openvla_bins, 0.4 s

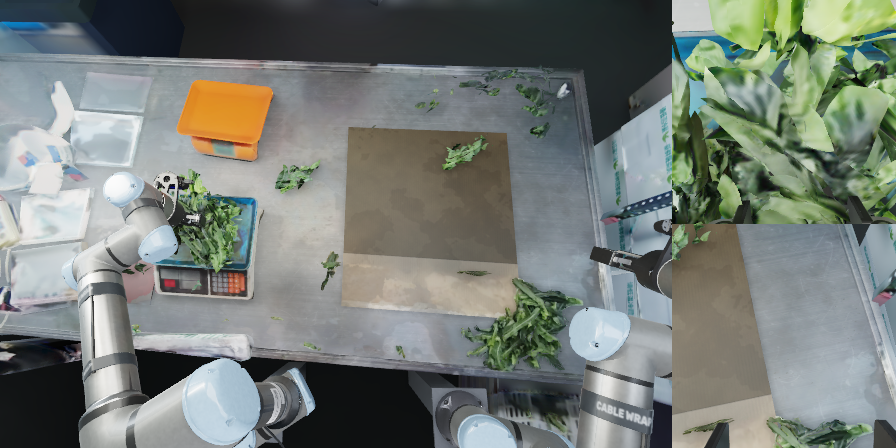R 596 69 726, 15 -12 98, 96 24 -12, 87. L -429 2 1011, 6 25 97, 99 7 -8, 58. Camera 1137, -5 -25 -97

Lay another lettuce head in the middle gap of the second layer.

128 128 128 128 128 128 255 128 129 132 128 128 128 171
